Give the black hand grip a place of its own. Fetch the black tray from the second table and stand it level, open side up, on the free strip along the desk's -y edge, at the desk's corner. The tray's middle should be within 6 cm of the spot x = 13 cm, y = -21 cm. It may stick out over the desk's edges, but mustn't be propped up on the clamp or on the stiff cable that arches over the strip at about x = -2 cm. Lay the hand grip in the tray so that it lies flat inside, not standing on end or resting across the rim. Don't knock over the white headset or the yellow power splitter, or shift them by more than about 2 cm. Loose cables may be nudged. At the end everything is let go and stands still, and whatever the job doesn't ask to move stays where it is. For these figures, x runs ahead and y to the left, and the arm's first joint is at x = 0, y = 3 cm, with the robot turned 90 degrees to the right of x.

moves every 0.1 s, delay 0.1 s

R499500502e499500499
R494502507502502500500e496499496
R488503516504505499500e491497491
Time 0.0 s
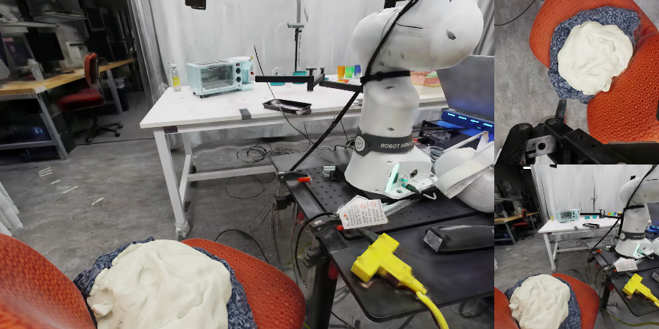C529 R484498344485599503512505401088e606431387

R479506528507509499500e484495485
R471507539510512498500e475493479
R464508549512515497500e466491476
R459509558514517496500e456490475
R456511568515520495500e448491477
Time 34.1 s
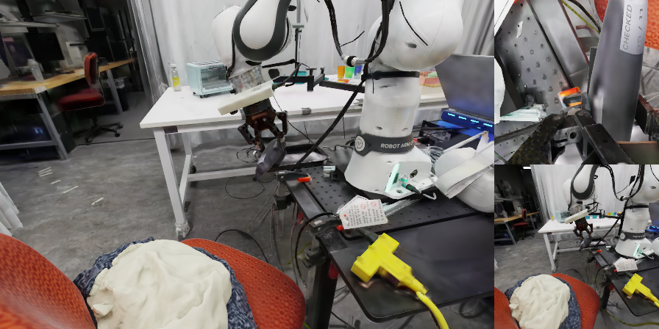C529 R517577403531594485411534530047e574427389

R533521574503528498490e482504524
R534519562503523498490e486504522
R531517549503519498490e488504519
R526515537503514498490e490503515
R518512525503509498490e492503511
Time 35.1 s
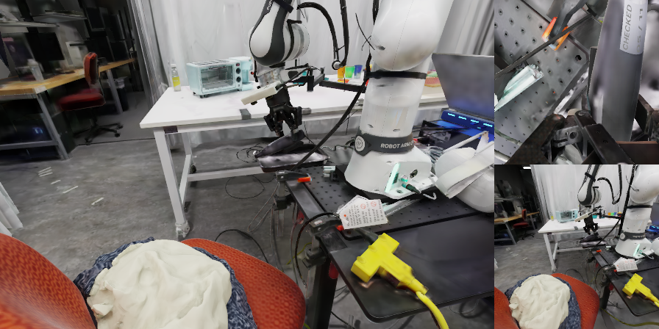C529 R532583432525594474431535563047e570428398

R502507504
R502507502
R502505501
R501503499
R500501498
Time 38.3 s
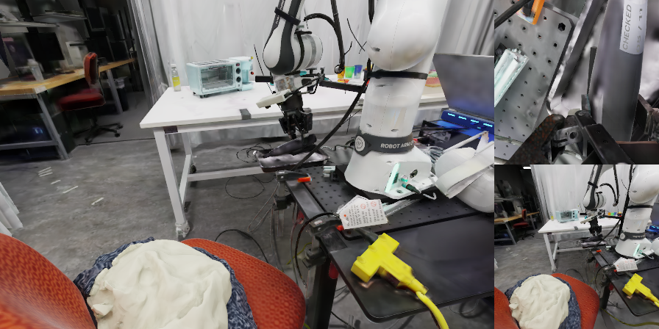C529 R543591441520594474445533577047e566430404

R498519502
R497518502
R496517502
R496517503
R496515503
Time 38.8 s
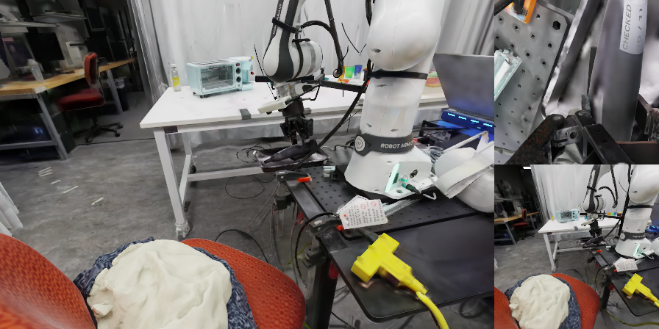C529 R544595441519594473446533577047e562432408

R496512503
R496509503
R496507503
R495507503
R497506502
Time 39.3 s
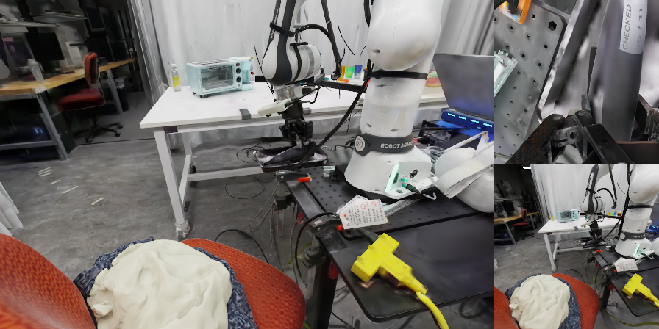C529 R544597442519594473446533577047e559433409

R499505502
R500503501
hold
hold
hold
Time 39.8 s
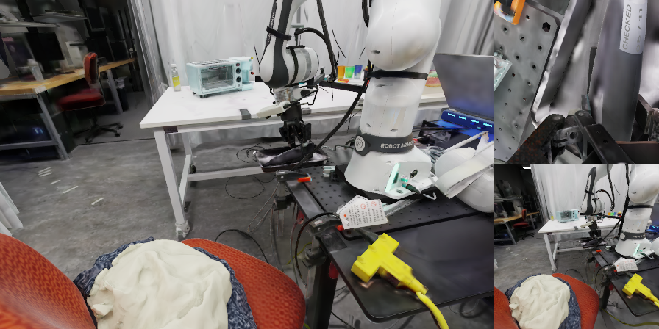C529 R543599442519594472446534577047e557434411

R500498499
R500498499
R500498499
R500498499
R500498499
R500498499
R500498499
R500498499
hold
hold
R501499498
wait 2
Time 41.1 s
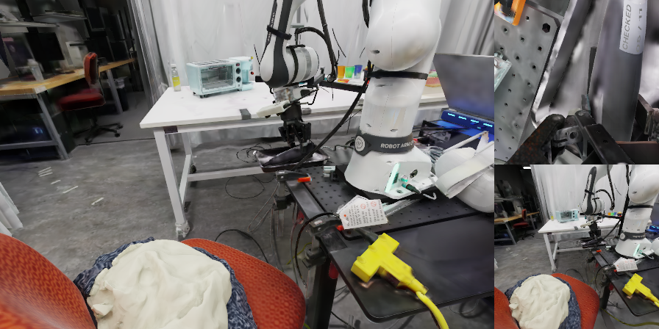C529 R543599442519594472446534577047e557434411

hold
hold
hold
R500500501500500500514
R500500501500500500514
R500500501500500500514
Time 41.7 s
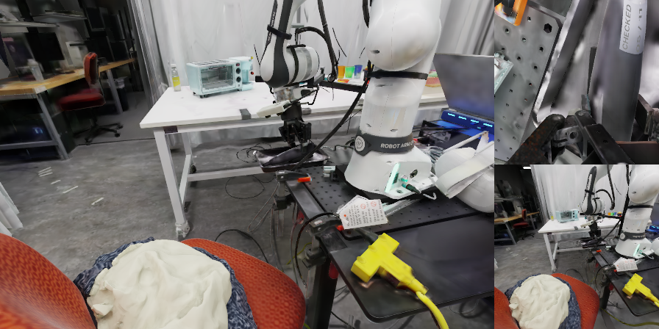C529 R543599442519594472446534577050e558434411

R500501500500500499508
R501501500
hold
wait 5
R499490503
R496478507
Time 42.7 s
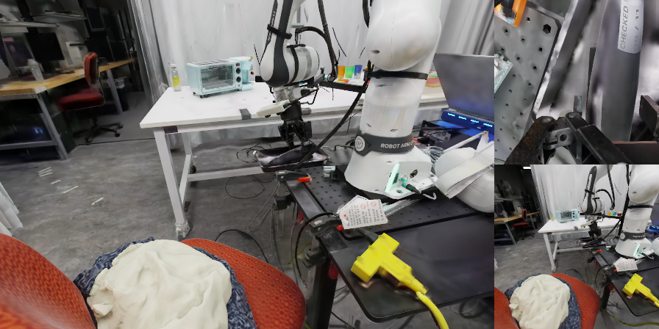C529 R543598442519594472446534577061e558434410

R490459511
R484443513
R478431509501500502516
R475426504501500502516
R474425500501500502525
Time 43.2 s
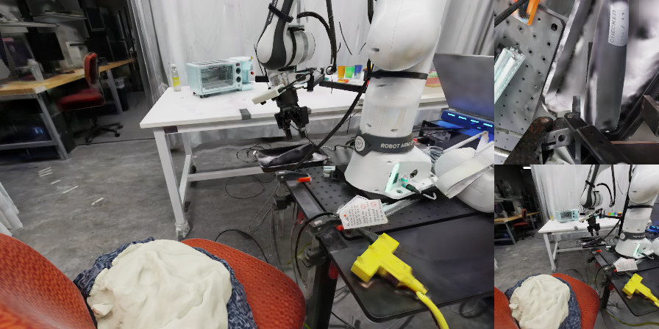C529 R539585446521593471447536577068e567430404

R474427498501499502515
R481448497501499502511
R488469498501499501505
R495486498
R498496499
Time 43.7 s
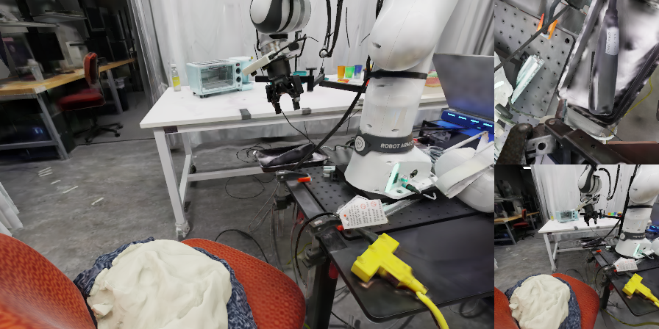C529 R533564445519594472446534577088e581427393

R498498499
R498498499
R498498500
R498499500
R498499501
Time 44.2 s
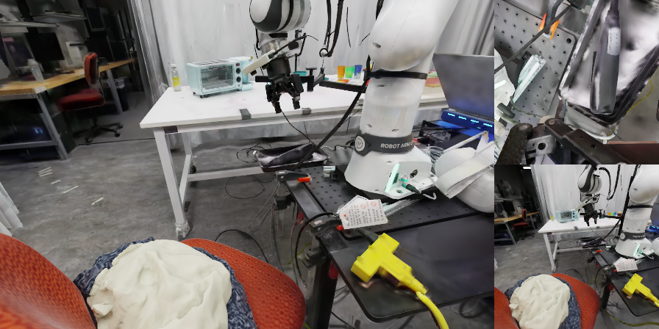C529 R532564445520594472446534577088e581427392

R499499501
hold
hold
hold
hold
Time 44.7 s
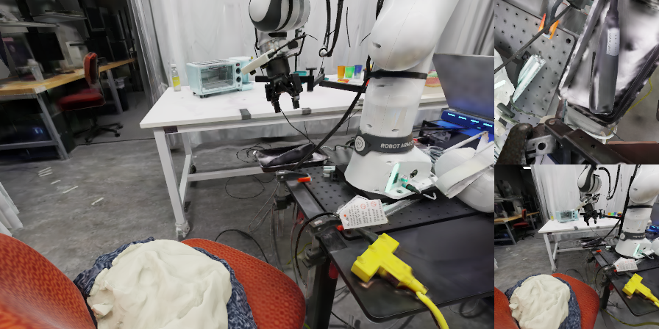C529 R532564445520594472446534577088e581427392

hold
hold
hold
hold
hold
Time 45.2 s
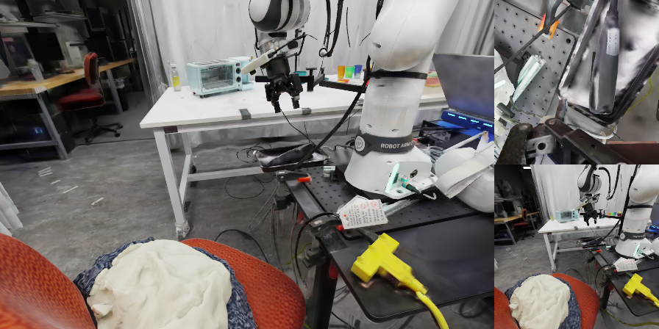C529 R532564445520594472446534577088e581427392

hold
hold
hold
hold
hold
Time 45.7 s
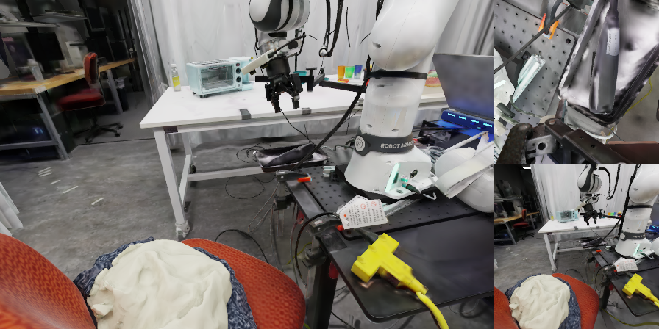C529 R532564445520594472446534577088e581427392

done
